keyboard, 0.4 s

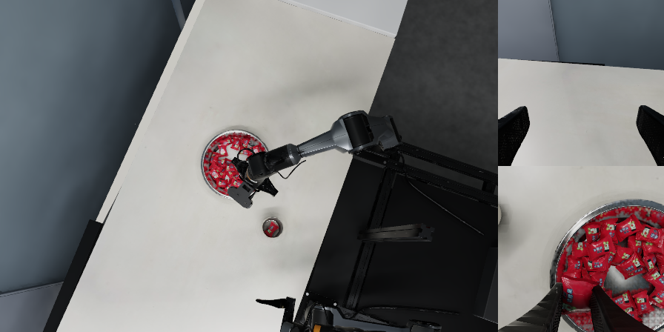R 15 1345 189, -9 100 -3, -78 -5 63, 25. L 25 1124 -192, -90 37 21, 23 1 97, 100. Camera 1463, 0 98 17, 100 0 0

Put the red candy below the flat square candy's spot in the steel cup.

R> d40 r6 s86 k3 e13 l1 x25
